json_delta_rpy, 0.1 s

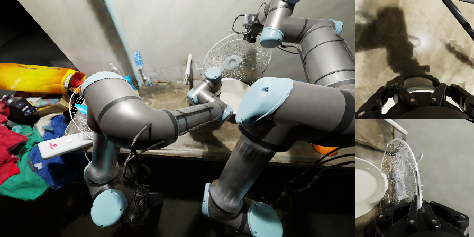R 864 -325 389, 64 4 -77, 77 0 64, 9. L 590 -181 85, 14 -21 -97, 84 54 0, 87. Camera 71 -1 772, 51 8 -86, 7 -100 -5

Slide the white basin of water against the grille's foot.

{"right": {"position": {"x": 0.6, "y": -0.3, "z": -0.8}, "rotation": {"roll": 0.0, "pitch": 0.2, "yaw": 0.0}, "grip": 0.00}, "left": {"grip": 1.00}}
